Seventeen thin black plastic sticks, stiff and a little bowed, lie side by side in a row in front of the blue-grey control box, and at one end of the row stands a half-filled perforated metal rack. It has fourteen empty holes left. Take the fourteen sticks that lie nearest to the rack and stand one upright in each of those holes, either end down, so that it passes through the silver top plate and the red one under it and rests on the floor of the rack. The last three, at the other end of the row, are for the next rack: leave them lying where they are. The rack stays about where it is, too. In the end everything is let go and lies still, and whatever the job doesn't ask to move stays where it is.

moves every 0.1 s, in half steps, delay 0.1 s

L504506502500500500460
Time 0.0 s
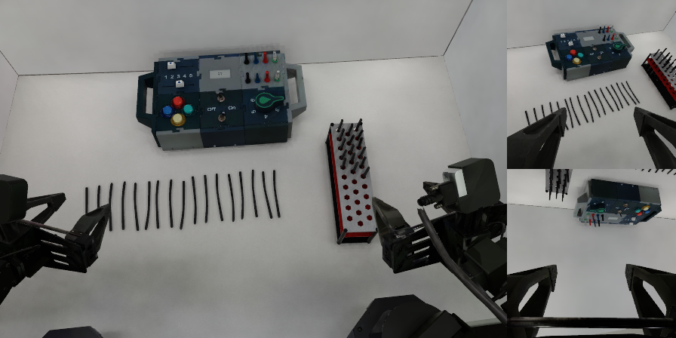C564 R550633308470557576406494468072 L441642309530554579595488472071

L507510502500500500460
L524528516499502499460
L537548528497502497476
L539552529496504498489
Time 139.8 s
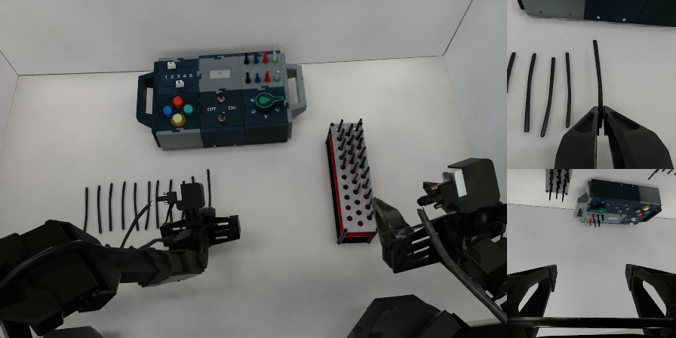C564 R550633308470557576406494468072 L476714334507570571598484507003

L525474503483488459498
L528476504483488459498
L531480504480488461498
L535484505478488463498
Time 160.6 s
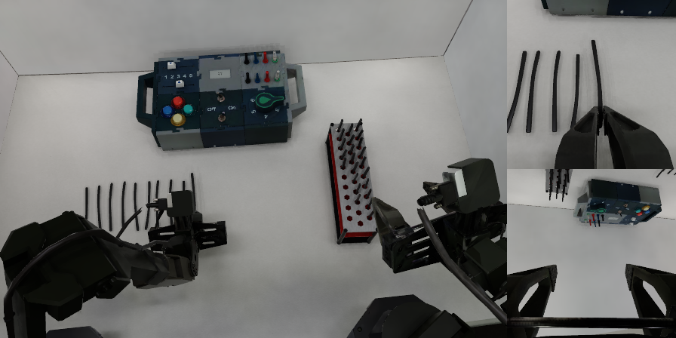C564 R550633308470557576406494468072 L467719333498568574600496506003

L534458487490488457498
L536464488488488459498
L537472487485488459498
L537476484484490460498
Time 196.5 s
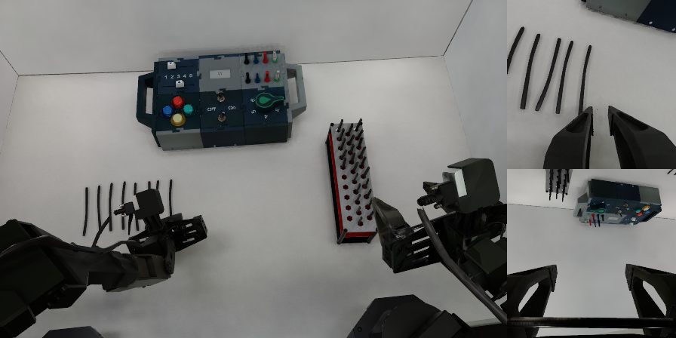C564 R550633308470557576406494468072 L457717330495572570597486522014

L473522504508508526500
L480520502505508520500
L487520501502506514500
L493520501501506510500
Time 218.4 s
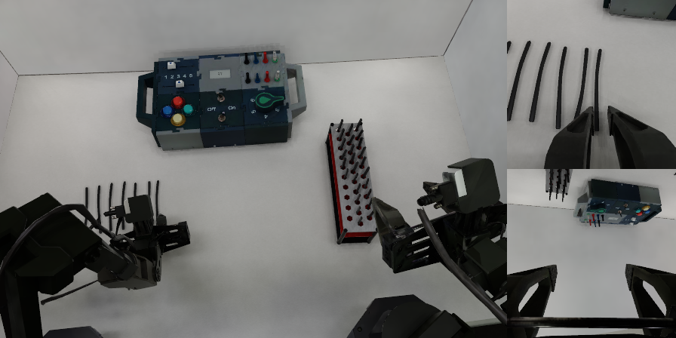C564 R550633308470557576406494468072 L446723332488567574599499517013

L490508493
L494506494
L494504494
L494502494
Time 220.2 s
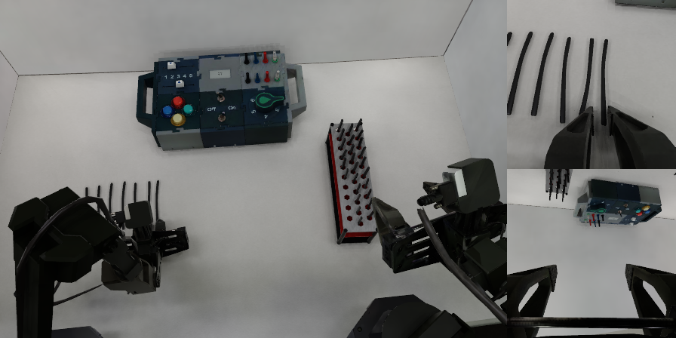C564 R550633308470557576406494468072 L444727330487566574599501517013

L504506499
L506506500
L504508499
L501506499
L503506500
L503506500
L503506500
L504506499
L504506499
L504506499
L503506500
L504506499497500500486
L503504500497500500486
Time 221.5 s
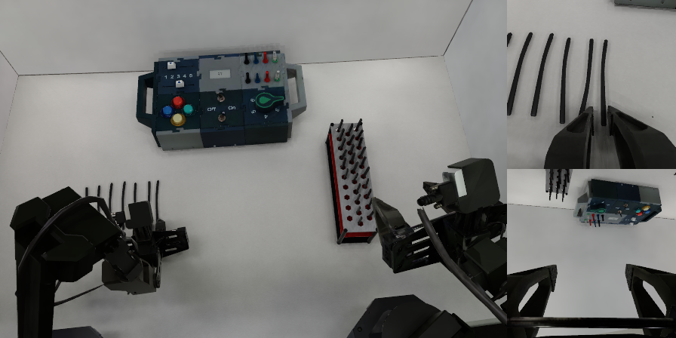C564 R550633308470557576406494468072 L444727330487566574598501517004

L504504499
L506504500
L506504500
L506504500
L508496500
L508490500
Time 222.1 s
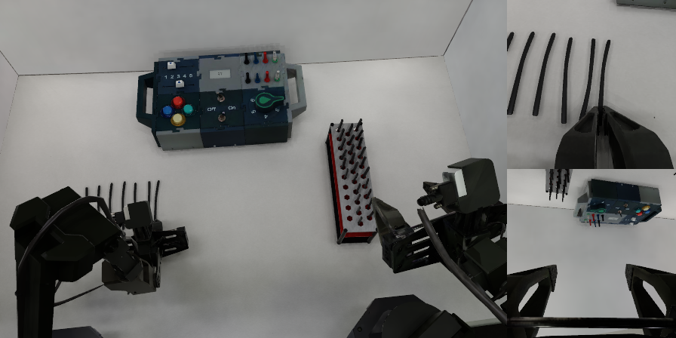C564 R550633308470557576406494468072 L444727330486566573598501518003

L507480502
L506470503
L504474502
L501482501
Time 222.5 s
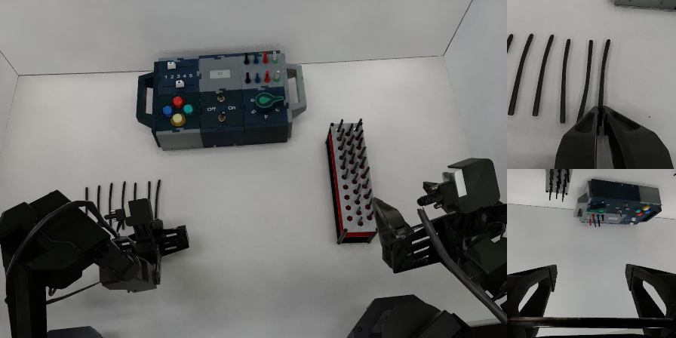C564 R550633308470557576406494468072 L445725330487568572599501517003

L503490500
L503490503
L501492501
L503492503
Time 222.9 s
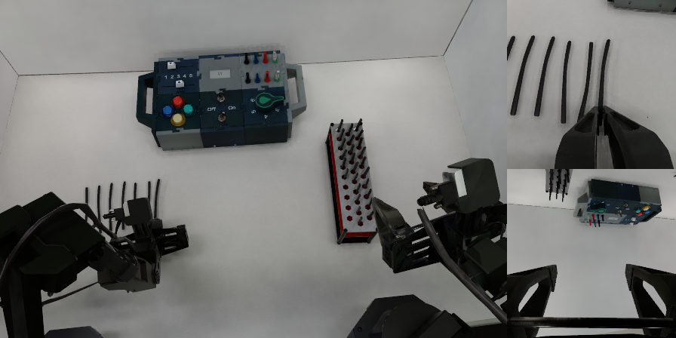C564 R550633308470557576406494468072 L445724330487568572599501517003

L503494503
L503494503
hold
hold
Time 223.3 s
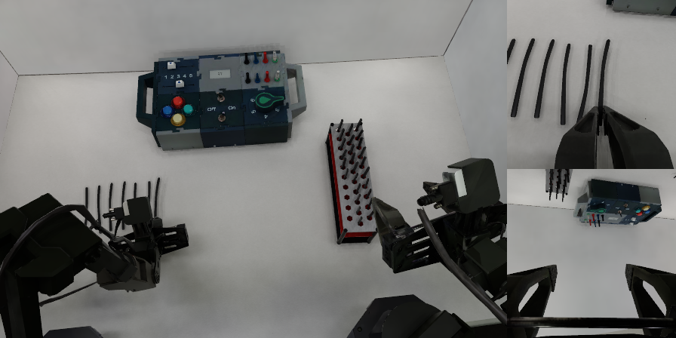C564 R550633308470557576406494468072 L445723331487567573599500517003

hold
hold
L503488500499500496498
L504474502499498493498
L515460507496494479498
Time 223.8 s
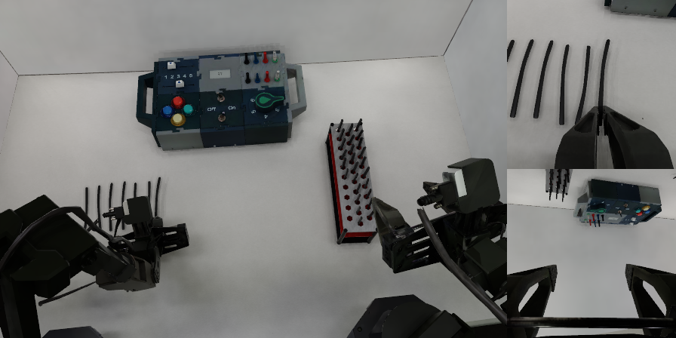C564 R550633308470557576406494468072 L446721331489568573599499516003

L527454511494490467498
L531458512490488460498
L535464514490486457498
L541470519487486457498
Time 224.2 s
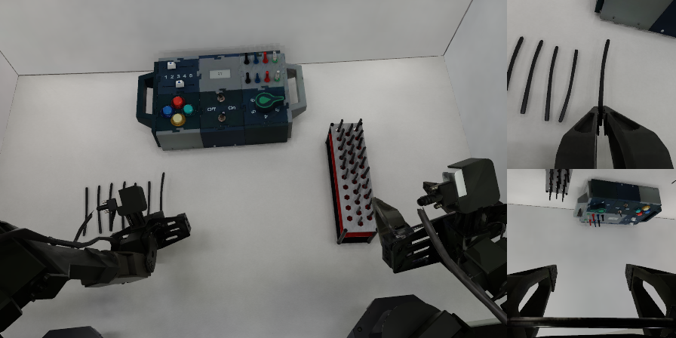C564 R550633308470557576406494468072 L451714331499573568595479523003

L545474521485488459498
L549478522483488459498
L552478525481488460498
L555480525478488463498
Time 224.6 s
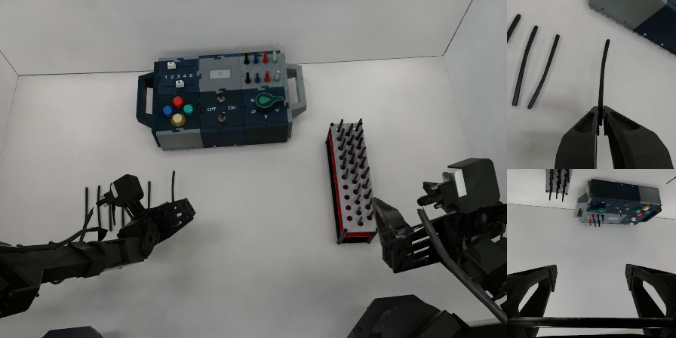C564 R550633308470557576406494468072 L459711332513579560585460534003

L556478527478488463498
L560476526477486464498
L562472527477486467498
L567468527475486468498
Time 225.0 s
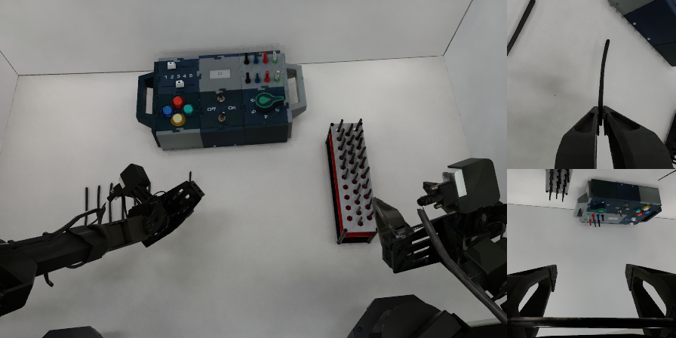C564 R550633308470557576406494468072 L469708334526583549572450547003

L569466526474482470498
L570468524472482474498
L574474523472486477498
L582476519469488479498
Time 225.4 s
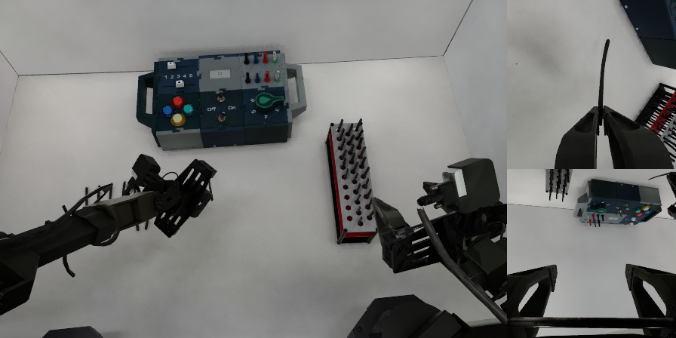C564 R550633308470557576406494468072 L480703337536585538556448565003

L586472518468484478498
L558482514479490487498
L558480514480490488498
L569476517475486485498
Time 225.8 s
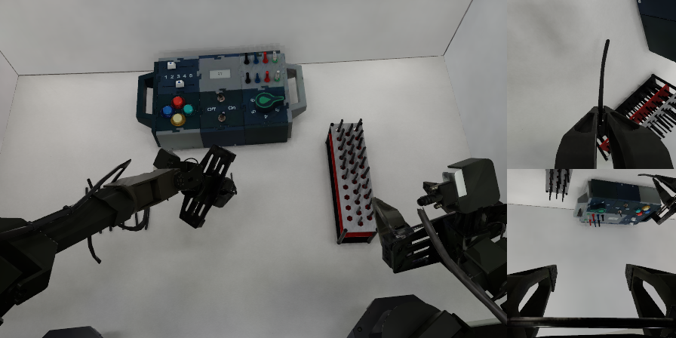C564 R550633308470557576406494468072 L491699338541587528544454577003

L559478516480488488498
L562476513480488488498
L572470515476484487498
L562472513480488488498
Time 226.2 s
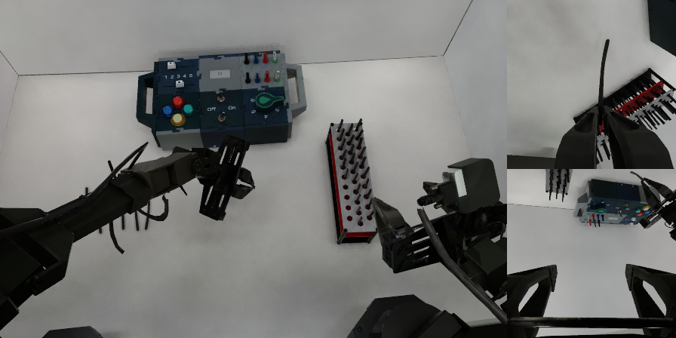C564 R550633308470557576406494468072 L501695339546587519533463587003

L565470513480488488498
L570464513476484487498
L563468512479486490498
L569464509479488490498
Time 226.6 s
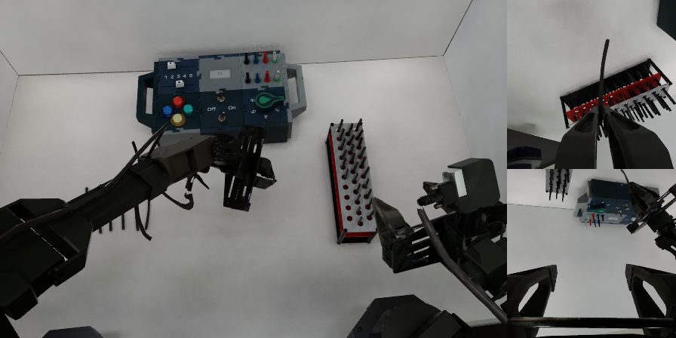C564 R550633308470557576406494468072 L511691340550586511523474594003

L573462510478486488498
L568462507479488490498
L569460509478486488498
L575456509475484485498
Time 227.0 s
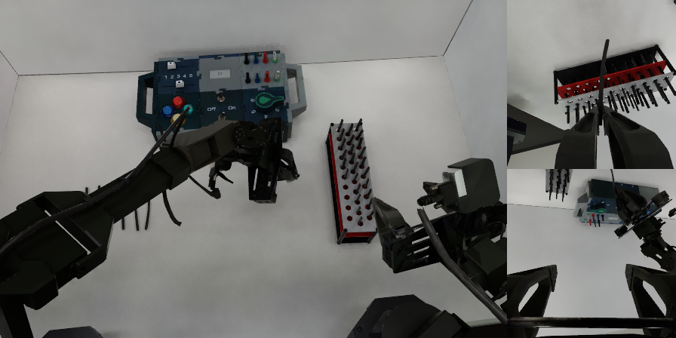C564 R550633308470557576406494468072 L522686340554584504514487598003

L565462510479486487498
L566458509479486487498
L563458512478484488498
L558462511480484488498
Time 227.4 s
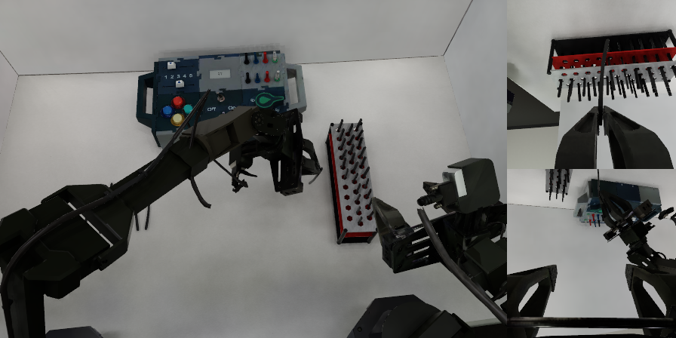C564 R550633308470557576406494468072 L533681341559581498503500600003

L549466511483486488498
L545470512485488487498
L539472512486490488498
L534474509489490491498
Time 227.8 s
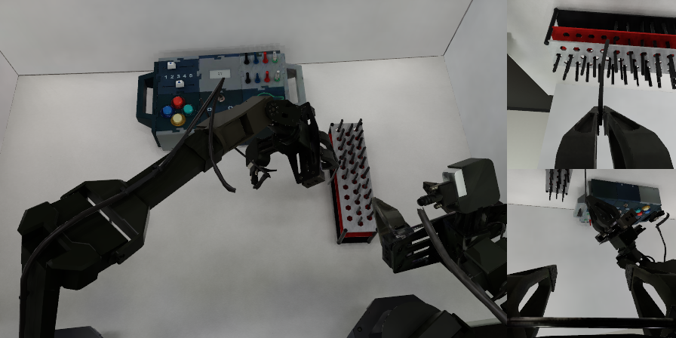C564 R550633308470557576406494468072 L539678342563577494496510599003

L528474509490492493498
L524478508493494493498
L524482508493496493498
L522488509494494494498
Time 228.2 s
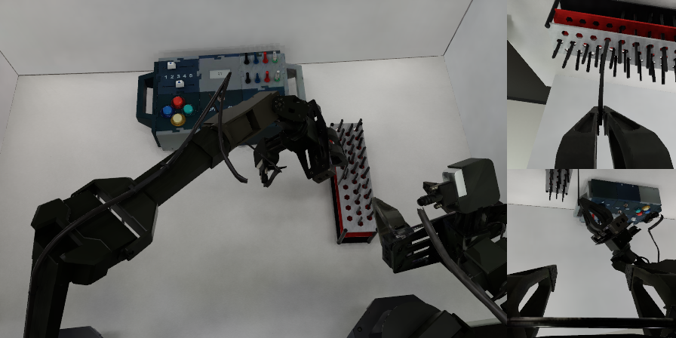C564 R550633308470557576406494468072 L543677343565575493493516598003

L524488508494494494498
L521488508496496493498
L517486506497498494498
L510486507
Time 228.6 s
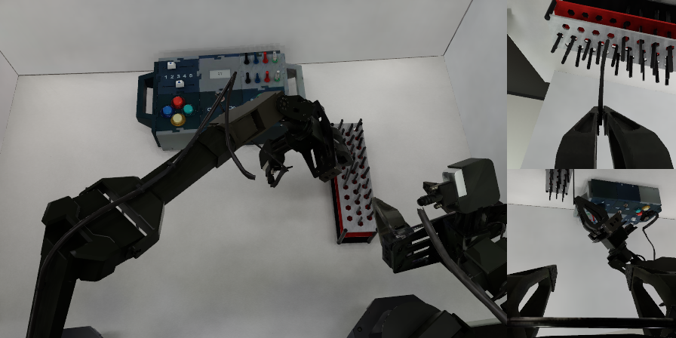C564 R550633308470557576406494468072 L545678343567574492491519598003

L507484507
L507482507
L506482506
L506484506
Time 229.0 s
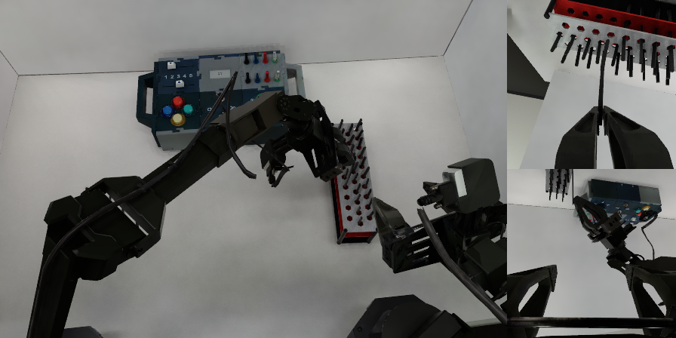C564 R550633308470557576406494468072 L545677343567574492491519598003

L504486504
L501494504
hold
hold
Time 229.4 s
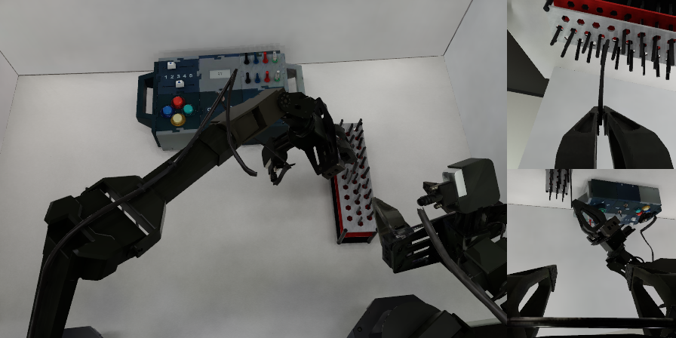C564 R550633308470557576406494468072 L546676343568573492491519598003

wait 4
L500508500
L501514499
L497516500
L496520498
L496524498
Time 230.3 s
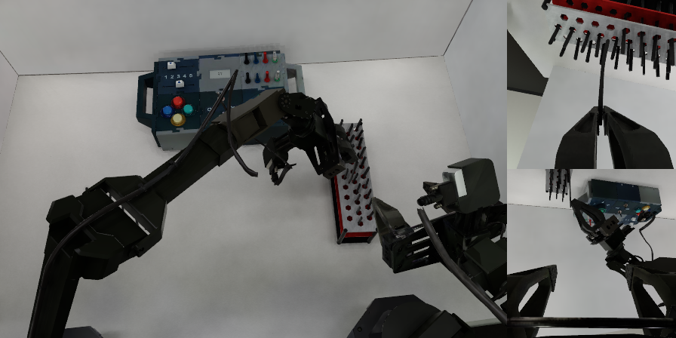C564 R550633308470557576406494468072 L546677344568573492491519598003

L496526498501500501498
L496522496
L494516497
L496510496
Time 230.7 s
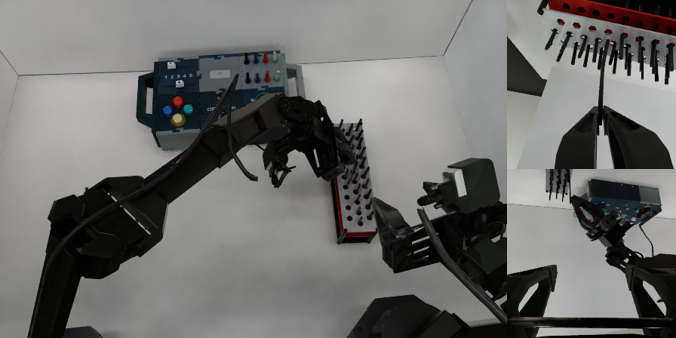C564 R550633308470557576406494468072 L546679344568573493490518598003

L496508496
L496508496
L496508496
L497504497
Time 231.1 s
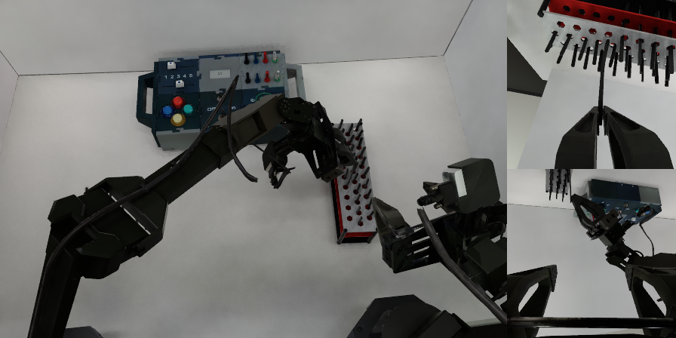C564 R550633308470557576406494468072 L546680344568573493490518598003

hold
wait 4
L500500500
L501506501
L501510501
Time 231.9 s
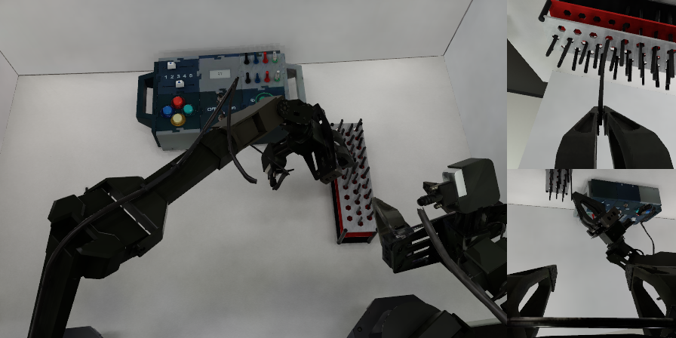C564 R550633308470557576406494468072 L546681344568573493491518598003

L500516500
L500520500
L500514500
L500512500
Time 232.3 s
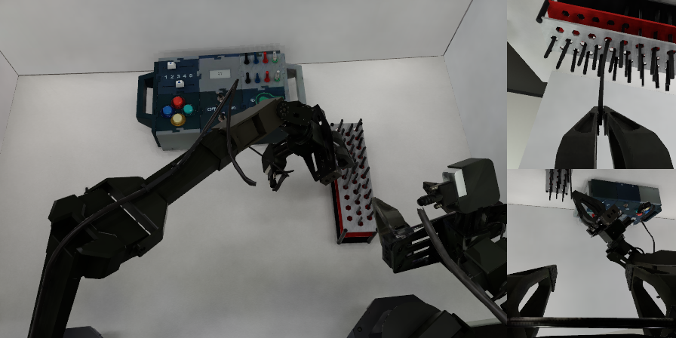C564 R550633308470557576406494468072 L546682344568573493491518598003

L500510500
L500510500
L500510500
L500506500
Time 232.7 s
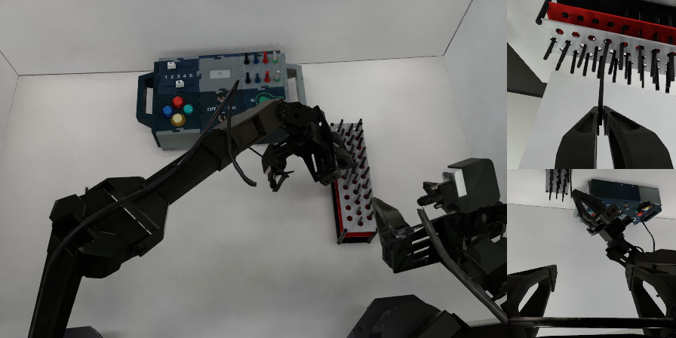C564 R550633308470557576406494468072 L546683344568573493491518598003

hold
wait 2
L500510500
L500520500
L501526501
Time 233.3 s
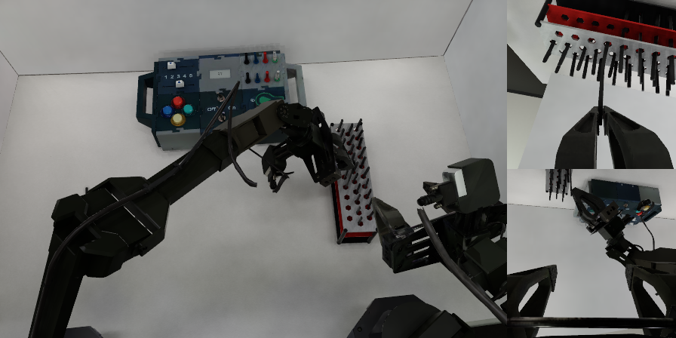C564 R550633308470557576406494468072 L546684344568573493491518598003

L500528500
L500530500
L500530500
L500536500
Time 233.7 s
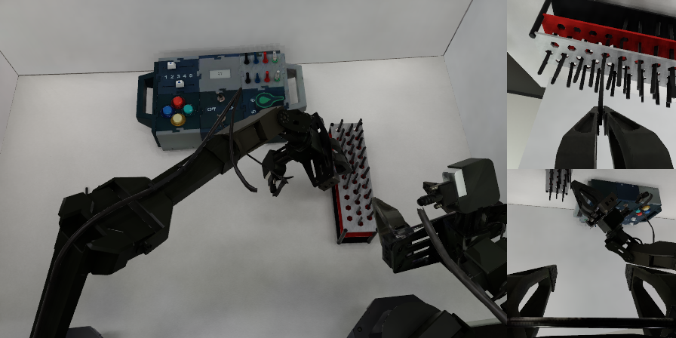C564 R550633308470557576406494468072 L546690344568573493491518598003

L500536500
L500526500
L500522500
L500520500
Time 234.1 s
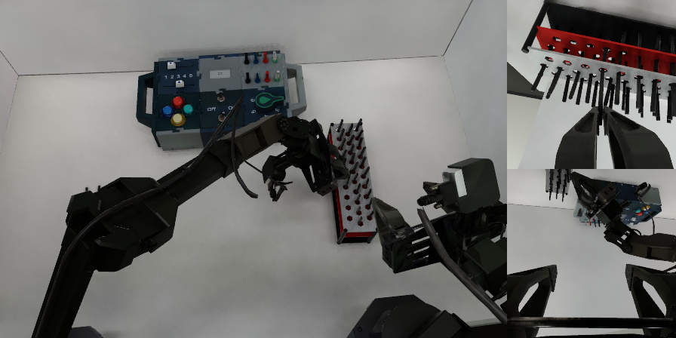C564 R550633308470557576406494468072 L546695344568573493491518598003

L500520500
L500520500
L499512499
L499512499
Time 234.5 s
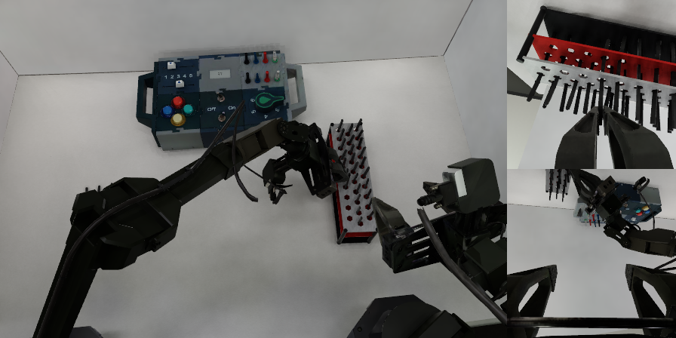C564 R550633308470557576406494468072 L546698344568573493491518598003

L500514500
L500516500
L500510500
hold
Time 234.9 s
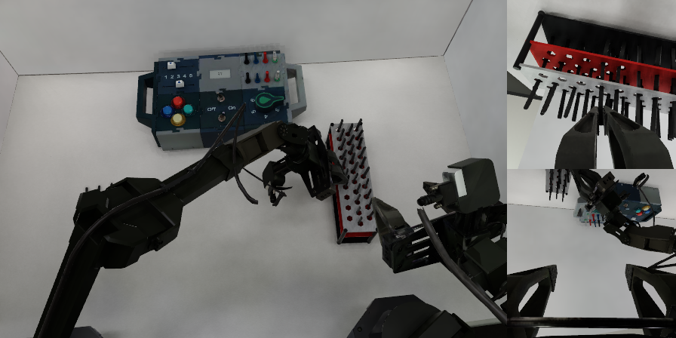C564 R550633308470557576406494468072 L546700344568573493491518598003

hold
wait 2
L499500499500500500514
L500498500500500500507
hold
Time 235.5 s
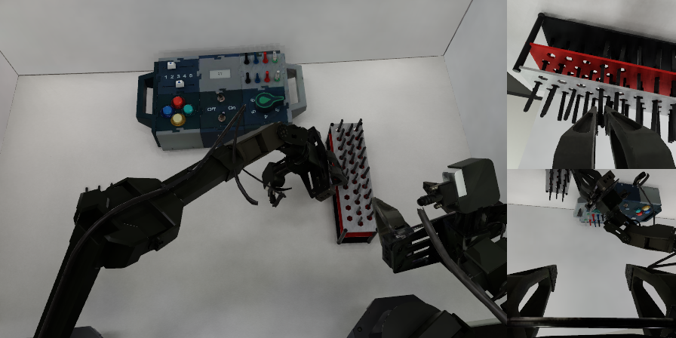C564 R550633308470557576406494468072 L546701344568573493491519598012

hold
L492490500503500500505
L482484498504502502505
L461482493513508505500
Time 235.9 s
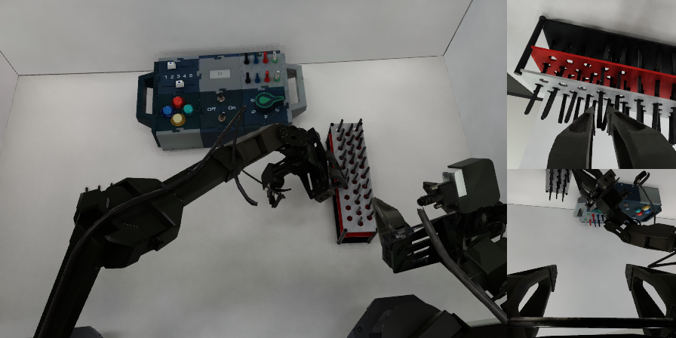C564 R550633308470557576406494468072 L545702342567574492491519598013

L441474493524512508500
L427484492531516512500
L420500488534520515500
L446500493524514511500
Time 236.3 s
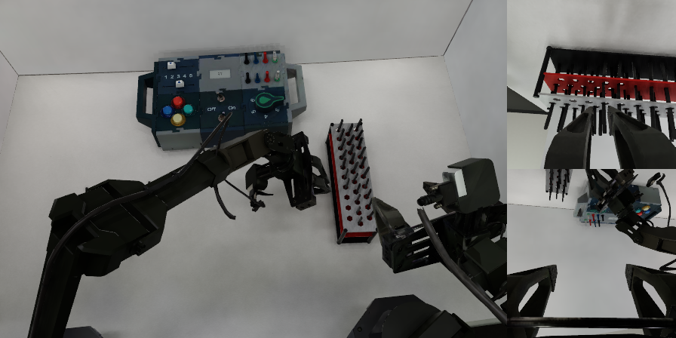C564 R550633308470557576406494468072 L534702339561579496502503600013

L448502492524512511500
L438508487528516512500
L446504490524514511500
L441506490524514511500
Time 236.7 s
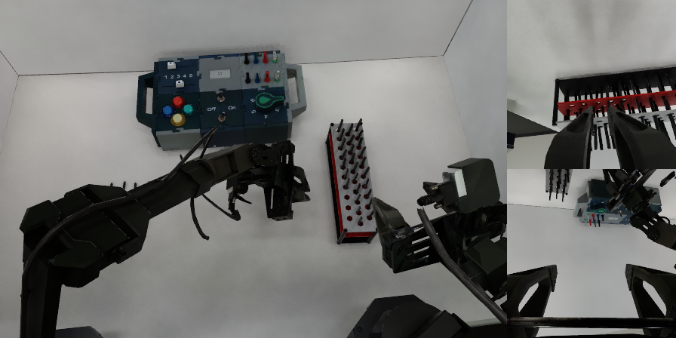C564 R550633308470557576406494468072 L525705336555584502511491599013

L431512488525514512500
L437510491524512511500
L431510491525514512500
L425514488528516515500
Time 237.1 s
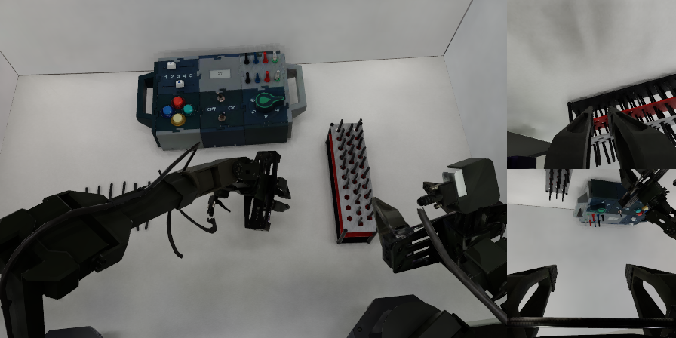C564 R550633308470557576406494468072 L515708333550586509521478595013

L437512491524514513500
L434512491525514515500
L425516488528518518500
L442510494522514512500
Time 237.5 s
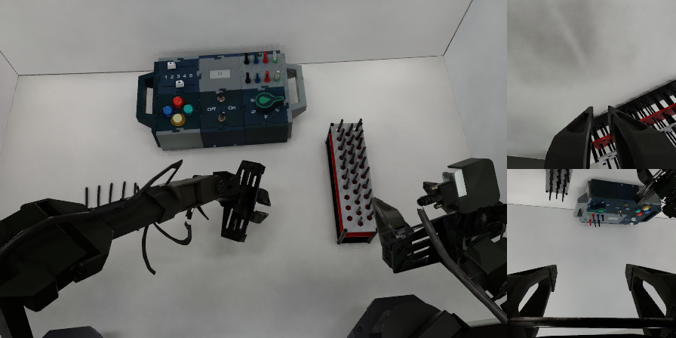C564 R550633308470557576406494468072 L503711331543589517534467588013

L436510494522516515500
L428514491526520519500
L444512493521516513500
L441510496522516515500
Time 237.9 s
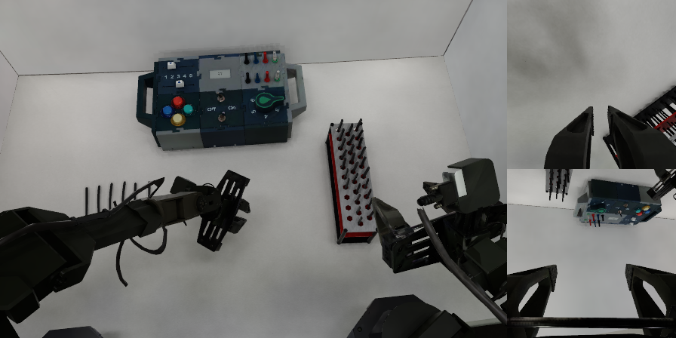C564 R550633308470557576406494468072 L493714329538589525546459579013

L429512493526518519500
L444510496519512515500
L441508496519514517500
L431510494523520522500
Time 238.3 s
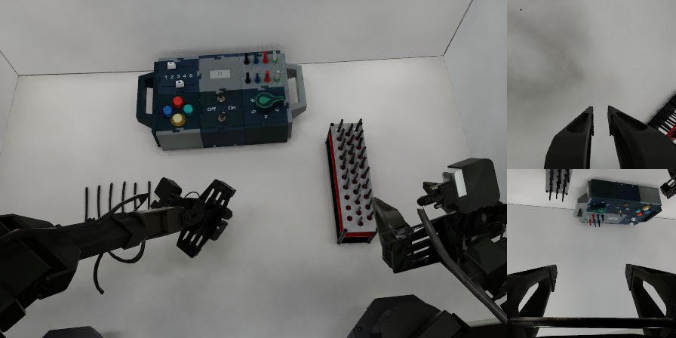C564 R550633308470557576406494468072 L484715328532589532556454569013

L418510495529524528500
L419508497532524528500
L421506498530524529500
L421504498529522530500
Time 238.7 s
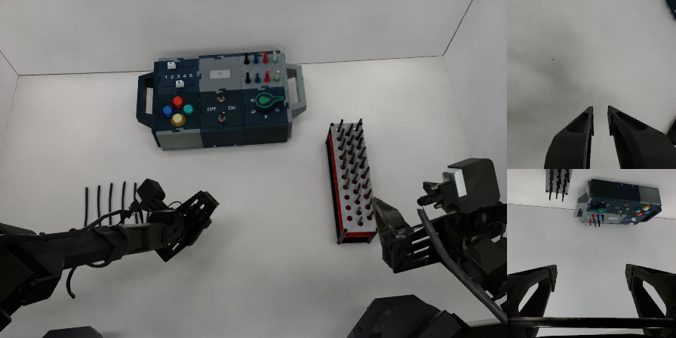C564 R550633308470557576406494468072 L471716327524586544573454550013

L424502498528522529500
L424502498526520530500
L428500502527522532500
L431500502526522533500
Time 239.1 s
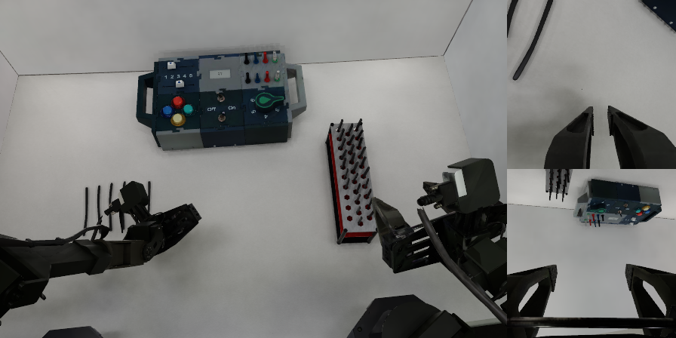C564 R550633308470557576406494468072 L459716327516581556586461532013

L433502503525522535500
L436506500523520536500
L439512500522520537500
L442518497519520537500
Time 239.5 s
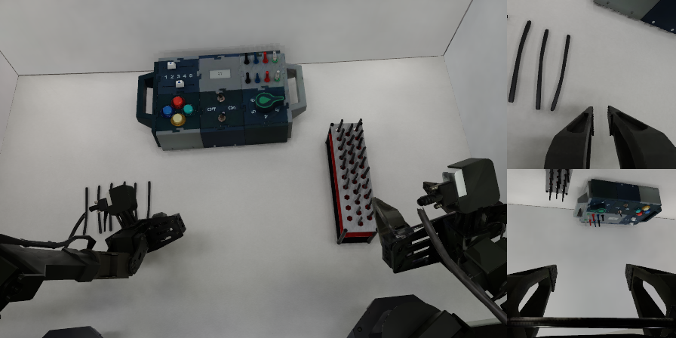C564 R550633308470557576406494468072 L449715329508574567596476515013

L459518495511514526500
L465522495506510524500
L470528495506512524500
L470528495506510524500
